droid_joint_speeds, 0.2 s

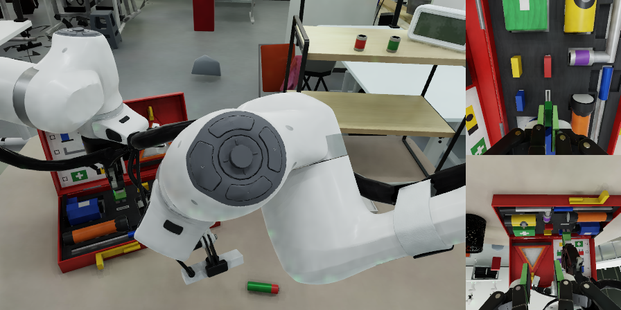R joints 68 -7 -3 -133 -61 148 -93, 312 106 190, 61 28 -74, -46 89 -4, 36. L joints -23 -7 2 -140 1 134 50, 436 252 73, 0 0 -100, -93 -36 0, 8. Camera -83 26 582, 79 -4 -61, -2 -100 3

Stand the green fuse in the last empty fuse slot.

[0.00, 0.00, 0.00, 0.00, 0.00, 0.00, 0.00, 0.56, 0.01, 0.10, 0.00, -0.06, 0.01, 0.16, -0.01, 1.00]
